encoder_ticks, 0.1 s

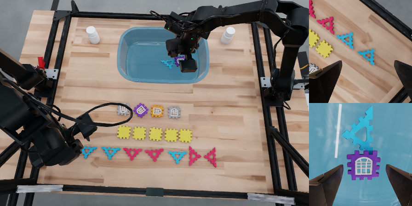R joints -22 117 80 -46 -2 -31, 147 -95 27, 1 14 -99, 99 14 3, 61. L joints -45 90 73 -59 3 5, -247 247 148, -19 -16 -97, -61 79 -1, 79. Camera -308 5 778, 32 1 -95, 4 -100 1
1797,3383,2953,1521,2029,1699,61,1534,3070,2883,1371,2087,2104,79

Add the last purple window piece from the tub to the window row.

1798,3400,2950,1529,2030,1697,60,1534,3070,2883,1371,2087,2104,80
